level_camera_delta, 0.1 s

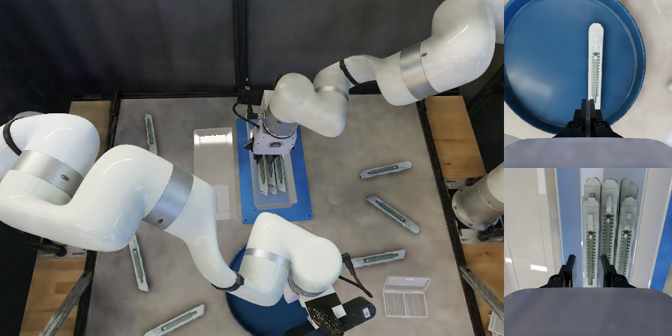R 26 893 458, -20 98 -1, 98 20 9, 27. L 97 883 124, 0 100 0, 91 0 41, 0. Camera 978, -1 90 43, 100 1 0

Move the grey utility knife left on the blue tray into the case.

R499490500500500501499 L501490499500500499500
